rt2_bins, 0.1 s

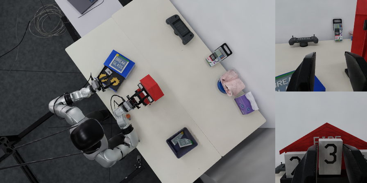R 353 15 297, 92 0 39, 1 -100 -4, 26. L 267 202 200, 97 -21 14, -21 -98 0, 34. Camera 229 -99 1504, 9 12 -99, 80 -60 0

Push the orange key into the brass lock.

0 129 129 128 129 129 127 213 128 128 128 128 128 128 151
